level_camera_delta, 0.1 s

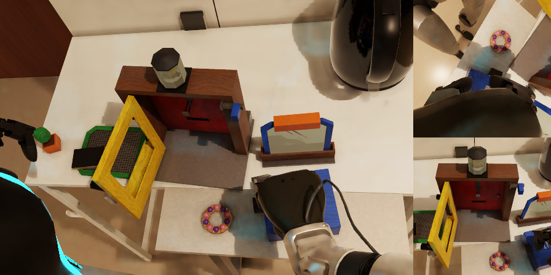R -23 628 206, -34 94 6, -42 -21 88, 26, tips -30 66 127, -26 99 122, -56 44 54. L -413 538 285, 27 94 -21, 59 1 81, 28, tips 7 66 131, 3 101 134, 43 41 59. Camera 708, -17 86 48, 98 20 0

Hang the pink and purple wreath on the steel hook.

R485497501496482489540t499491501i498507501m500500500 L500500500500500500499t500500500i500499500
